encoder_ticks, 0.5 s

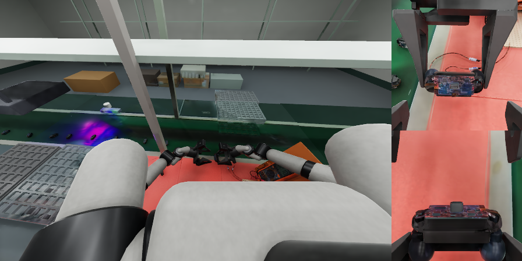R joints -11 54 -42 -104 4 2 -49, 408 -78 86, 1 72 -69, 100 0 1, 64. L joints 6 38 -27 -106 4 -3 -58, 404 -17 120, 0 -93 -38, -100 -1 1, 71. Torso joints 699. Base. Camera 62 61 695, 69 0 -72, 0 -100 0
1926,2659,1575,861,2088,2070,1494,64,2112,2479,1743,838,2089,2013,1383,71,699,0,0,2048

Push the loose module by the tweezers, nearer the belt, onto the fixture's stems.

1910,2661,1539,829,2044,2163,1506,23,2112,2671,1791,657,2152,2161,1449,72,699,0,0,2048
